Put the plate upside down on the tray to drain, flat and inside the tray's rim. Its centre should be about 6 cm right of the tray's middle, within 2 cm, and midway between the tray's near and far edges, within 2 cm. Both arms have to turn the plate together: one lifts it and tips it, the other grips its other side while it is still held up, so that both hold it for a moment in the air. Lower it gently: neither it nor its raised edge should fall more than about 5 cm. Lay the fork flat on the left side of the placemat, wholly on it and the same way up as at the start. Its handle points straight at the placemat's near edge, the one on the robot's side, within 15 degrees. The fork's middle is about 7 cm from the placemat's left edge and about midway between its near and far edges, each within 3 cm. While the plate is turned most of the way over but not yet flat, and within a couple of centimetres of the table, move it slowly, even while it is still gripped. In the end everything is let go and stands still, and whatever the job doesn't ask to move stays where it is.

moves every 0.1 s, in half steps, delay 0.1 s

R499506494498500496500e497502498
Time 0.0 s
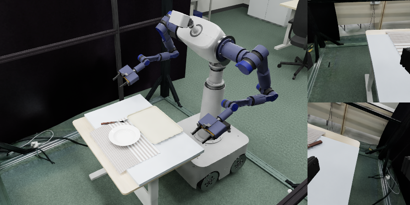C535 R430781716423532445437469571083e544766820 L562776553423538449445500583082e691757639

R499518480495498489500e483506493
R497534459487496479500e468514483
R498550436481494470500e453520473
R503558415477492460500e438524463
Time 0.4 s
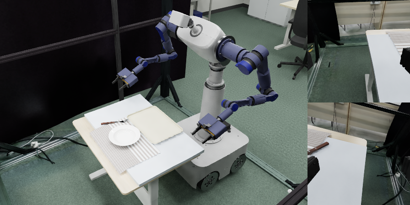C535 R429788707429538440432488572083e537769816 L562776553423538449445500583082e691757639

R509562395474490453500e425524454
R517560379474486449500e412520448
R527552368476482443500e400516441
R536540362477482441500e393508437
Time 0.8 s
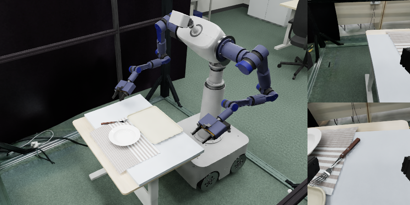C535 R433802680455548425430532564083e519773804 L562776553423538449445500583082e691757639

R542528367482480442500e390498435
R543518380486478442500e387486435
R540506394491478443500e387476435
R534496412497480447500e390466437
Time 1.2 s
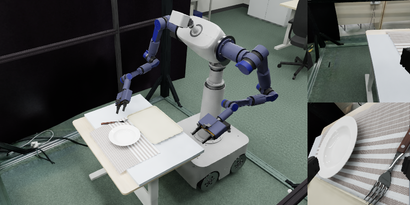C535 R443807652491551415446569547083e496770789 L562776553423538449445500583082e691757639

R524488429501484452500e396458443
R510482446502486458500e404452449
R496478463504488462500e414448456
R485474475505492467500e427448462
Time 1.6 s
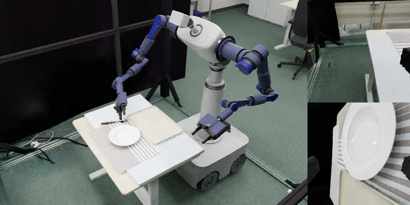C535 R446803639519550416469585544083e475761778 L562776553423538449445500583082e691757639

R479474485505496475500e440452471
R478478493505498482500e451458479
R482482498503498488500e466468486
R487490501502498494500e481482492
